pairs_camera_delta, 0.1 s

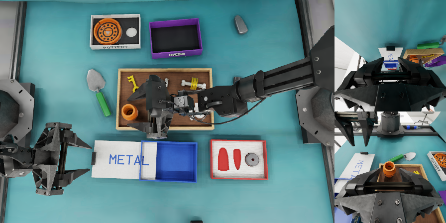R -98 1 631, -90 12 41, -3 -98 22, 62. L -204 115 576, 50 20 84, 4 -98 20, 47. Camera 673, 0 -20 -98

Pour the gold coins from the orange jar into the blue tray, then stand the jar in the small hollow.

R: position x=-3 y=+1 z=+2 rotation rx=-0.1 ry=-0.1 rz=+0.0 grip=-1 | L: rotation rx=+0.1 ry=+0.0 rz=-0.1 grip=+1
